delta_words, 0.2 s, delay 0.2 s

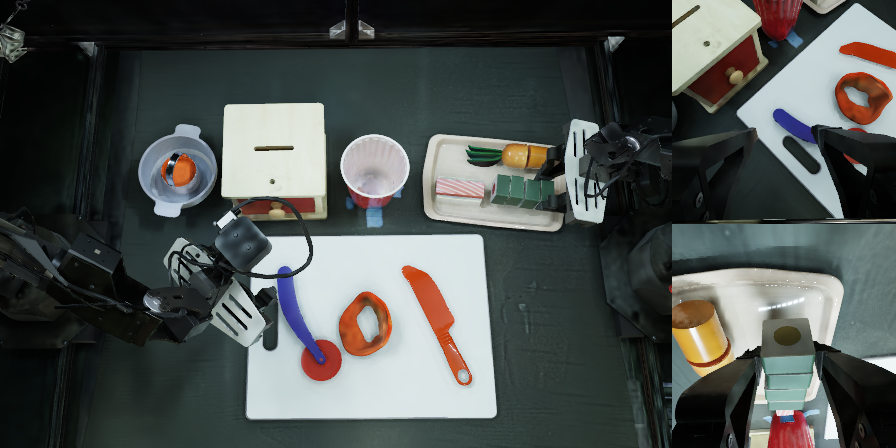R 312 941 365, -25 97 3, -10 1 -100, 37. L -109 845 210, 43 80 42, 71 -1 -71, 47. Camera 991, 0 95 32, 100 0 0

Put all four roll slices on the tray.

R right 3 down 22 near 1 tipnear 1 cw 1 tipright 1 close 11 L left 2 down 3 tipaway 0 close 1
